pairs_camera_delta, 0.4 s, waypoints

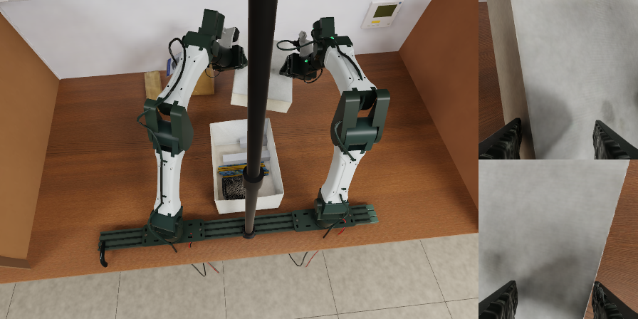R 172 -305 907, -46 -3 89, 89 3 46, 51. L 1 -332 890, 53 -9 84, 85 7 -52, 50. Camera 890, -2 -46 -89

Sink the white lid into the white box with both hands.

R: position x=-7 y=-23 z=-40 rotation rx=+6.9 ry=-3.3 rz=-1.6 grip=-1 | L: position x=+6 y=+2 z=-17 rotation rx=+0.3 ry=+2.1 rz=+0.5 grip=-1
